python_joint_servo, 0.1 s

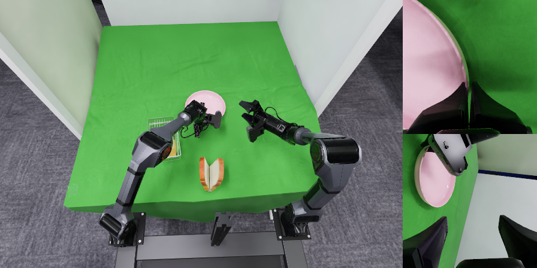R joints 0 100 -41 -56 -52 -67, 415 -167 193, 73 64 -26, 12 25 96, 64. L joints -34 141 -113 11 49 61, 468 4 25, 34 -9 -94, -91 22 -35, 5. Camera -140 28 933, 52 -2 -86, -5 -100 -1
right.servo_j([0.006, 1.740, -0.721, -0.972, -0.910, -1.166])
right.gripper.move(0.064)
left.servo_j([-0.601, 2.458, -1.972, 0.183, 0.850, 1.064])
left.gripper.move(0.005)

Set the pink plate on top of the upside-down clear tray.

left.servo_j([-0.603, 2.404, -2.009, 0.171, 0.943, 1.086])
left.gripper.move(0.000)
